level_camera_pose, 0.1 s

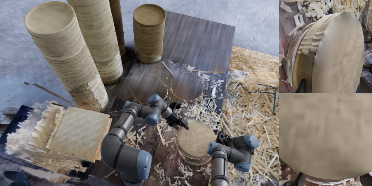R 482 1381 445, -37 91 20, 48 0 88, 88. L 292 1345 552, 66 65 -38, 56 -76 -32, 88. Camera 1502, 0 85 53, 100 0 0
R620845361463591520548500588088 L573836388566565462556424468088

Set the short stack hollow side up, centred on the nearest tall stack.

R620846361463591520548500588088 L574837388567564462556423468088
